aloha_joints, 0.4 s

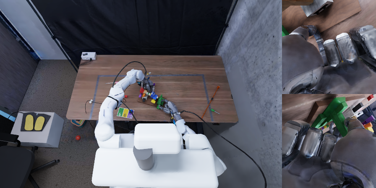R joints -84 -34 -18 -105 -17 11 -18, 428 -92 60, 34 81 -48, -92 40 1, 15, tips -48 -153 236, -46 -176 237, -25 -147 137, -3 -149 133, 15 -155 126. L joints -16 8 107 -35 -24 -8 -45, 544 -23 24, -67 0 -74, 73 -16 -66, 0, tips -60 166 218, -65 171 223, -35 153 129, -16 156 127, 5 164 120. Camera -160 41 1321, 48 2 -88, -1 -100 -2
[-0.282, 0.139, 1.865, -0.615, -0.420, -0.137, -0.777, 0.00, -0.060, 0.166, 0.218, -0.065, 0.171, 0.223, -0.035, 0.153, 0.129, -0.016, 0.156, 0.127, 0.005, 0.164, 0.120, -1.462, -0.594, -0.308, -1.833, -0.305, 0.186, -0.306, 0.16, -0.048, -0.153, 0.236, -0.046, -0.176, 0.237, -0.025, -0.147, 0.137, -0.003, -0.149, 0.133, 0.015, -0.155, 0.126]

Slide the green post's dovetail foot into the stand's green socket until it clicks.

[-0.277, 0.132, 1.866, -0.605, -0.420, -0.142, -0.785, 0.00, -0.060, 0.166, 0.218, -0.065, 0.171, 0.223, -0.035, 0.153, 0.129, -0.016, 0.156, 0.127, 0.005, 0.164, 0.120, -1.431, -0.593, -0.307, -1.810, -0.293, 0.190, -0.292, 0.00, -0.048, -0.153, 0.236, -0.046, -0.176, 0.237, -0.025, -0.147, 0.137, -0.003, -0.149, 0.133, 0.015, -0.155, 0.126]
